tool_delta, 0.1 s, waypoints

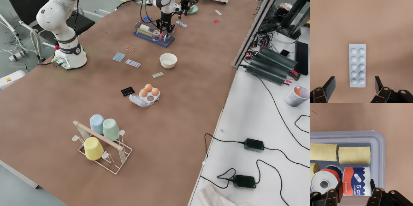R 103 772 1203, -1 100 0, 87 1 -49, 50. L 269 783 1492, 0 100 2, -69 2 -72, 74. Camera 848, 3 81 59, 100 -4 0

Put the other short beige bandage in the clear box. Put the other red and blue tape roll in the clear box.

R499500501499500500460 L509499513498501502499
